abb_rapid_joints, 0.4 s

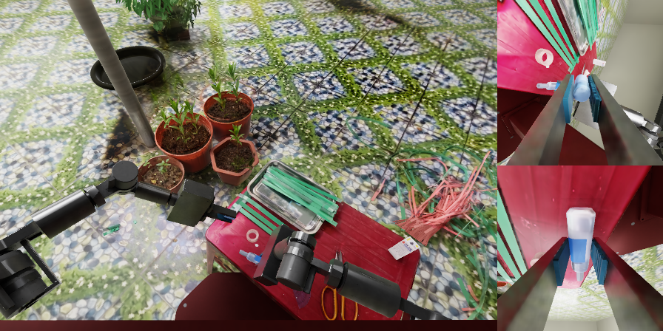R joints 115 -100 24 71 19 -75 0, 254 -42 45, 11 24 -96, -91 42 0, 25. L joints -113 -77 138 -70 -89 55 -18, 352 54 160, -7 -87 -48, 17 -48 86, 17. Torso joints 16. Base. Camera 60 -1 815, 59 0 -81, 0 -100 0
T_ROB_R: MoveAbsJ [115.3,-99.8,23.9,70.9,19.0,-74.9,0.1], vmax, fine, tool0;
T_ROB_R: g_MoveTo 25.0;
T_ROB_L: MoveAbsJ [-112.8,-77.4,138.3,-70.0,-88.9,54.7,-17.8], vmax, fine, tool0;
T_ROB_L: g_MoveTo 16.5;
Set_torso [15.6];
Set_base [0.0,0.0,0.0];

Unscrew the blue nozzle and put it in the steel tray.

T_ROB_R: MoveAbsJ [115.1,-99.9,23.8,69.4,19.0,-73.8,0.1], vmax, fine, tool0;
T_ROB_R: g_MoveTo 17.9;
T_ROB_L: g_MoveTo 11.4;
Set_base [-0.1,0.1,0.0];
